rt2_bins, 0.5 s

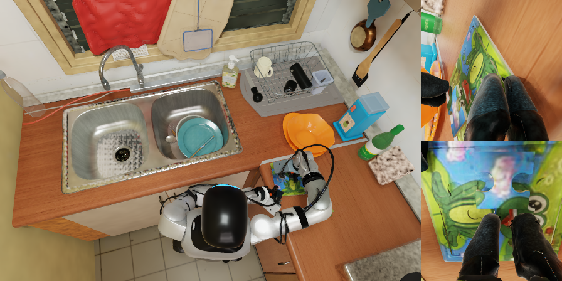R 260 -300 39, -1 0 -100, 100 10 -1, 12. L 186 -262 13, 22 -88 -43, -47 29 -83, 0. Camera -118 26 1010, 47 2 -88, 7 -100 2

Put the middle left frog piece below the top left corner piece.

0 89 106 133 138 137 139 237 128 128 128 128 128 128 255
